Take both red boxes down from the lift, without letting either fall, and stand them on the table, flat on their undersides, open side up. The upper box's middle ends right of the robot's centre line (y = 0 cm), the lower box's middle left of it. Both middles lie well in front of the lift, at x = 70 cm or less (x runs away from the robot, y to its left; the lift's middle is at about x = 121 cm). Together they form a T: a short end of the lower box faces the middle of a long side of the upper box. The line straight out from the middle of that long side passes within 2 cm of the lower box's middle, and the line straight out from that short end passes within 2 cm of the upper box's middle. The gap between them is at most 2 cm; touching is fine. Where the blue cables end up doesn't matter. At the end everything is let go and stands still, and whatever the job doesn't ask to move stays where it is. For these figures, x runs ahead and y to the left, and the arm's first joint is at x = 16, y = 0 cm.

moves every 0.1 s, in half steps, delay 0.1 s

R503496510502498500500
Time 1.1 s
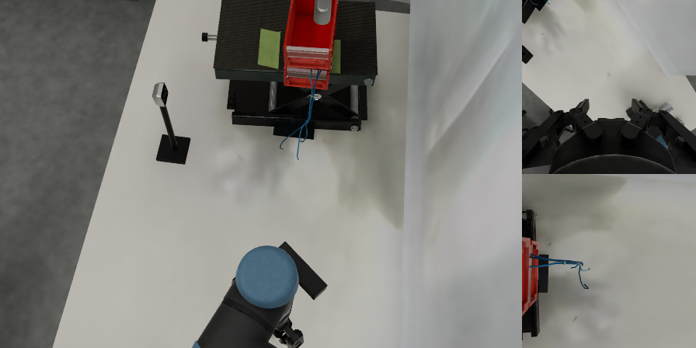C564 R505735297500600502567501426085

R514488535506494497500
R526476574511490493500
R539464614519484488500
R547454652525478485500
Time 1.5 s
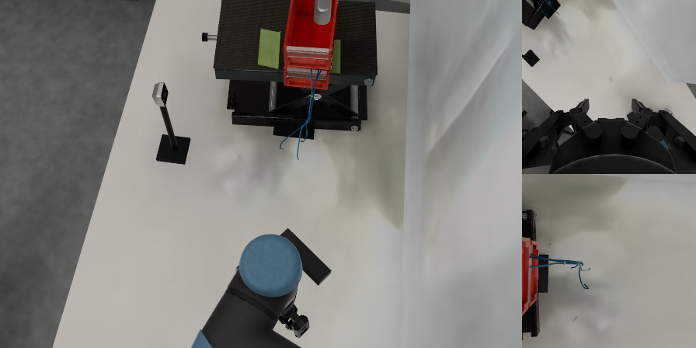C564 R508732306503600507570503429085

R552448685530472483500
R549446712532470480500
R541448733536468478500
R531452748538466476500
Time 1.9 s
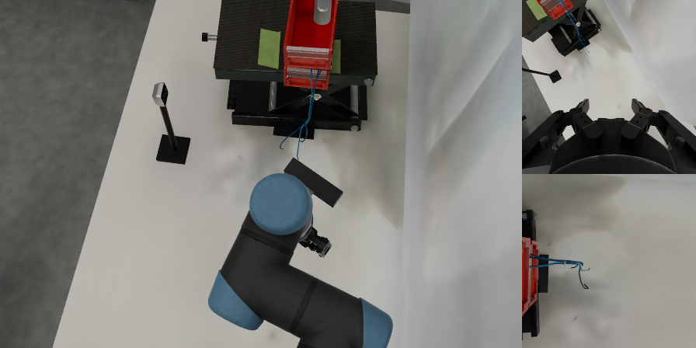C564 R517722340511596527581506442085

R520458755540466476500
R505468753540466476500
R490478742540466476500
R476488726540468476500
